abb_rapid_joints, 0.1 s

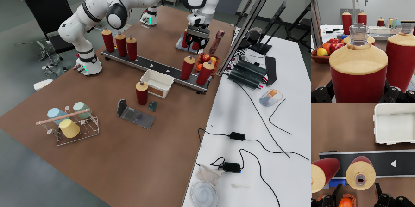R joints 17 55 5 -32 -5 86 109, 726 -289 303, -1 -1 -100, -100 -3 1, 60. L joints 12 44 -7 -99 -75 104 142, 651 368 119, 8 -96 -26, -100 -9 2, 77. Camera 835 -1113 772, -22 55 -81, 89 45 6
T_ROB_R: MoveAbsJ [17.2,54.7,4.7,-31.7,-4.6,85.8,108.7], vmax, fine, tool0;
T_ROB_R: g_MoveTo 60.2;
T_ROB_L: MoveAbsJ [12.2,44.4,-7.0,-98.7,-75.5,104.2,141.8], vmax, fine, tool0;
T_ROB_L: g_MoveTo 77.3;

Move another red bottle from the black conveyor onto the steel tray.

T_ROB_R: MoveAbsJ [17.2,54.9,4.5,-31.3,-4.0,85.7,108.4], vmax, fine, tool0;
T_ROB_R: g_MoveTo 59.6;
T_ROB_L: MoveAbsJ [12.2,45.5,-7.4,-98.2,-76.0,104.6,143.4], vmax, fine, tool0;
T_ROB_L: g_MoveTo 37.5;
